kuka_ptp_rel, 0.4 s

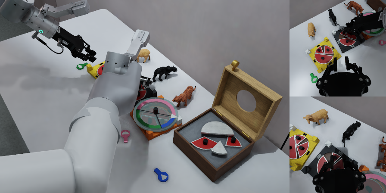R joints 66 6 -81 -57 80 35 -19, 617 87 60, 58 40 -71, 57 -82 0, 24. L joints -85 69 101 -110 -94 30 16, 504 202 142, 62 -34 -71, -49 -87 0, 22. Camera 203 -529 717, 41 58 -70, 82 -57 0

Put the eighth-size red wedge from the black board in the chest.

R: PTP_REL {A1 0.56, A2 -2.38, A3 -0.68, A4 3.33, A5 -0.69, A6 -0.38, A7 2.09}
R: GRIP(23.6)
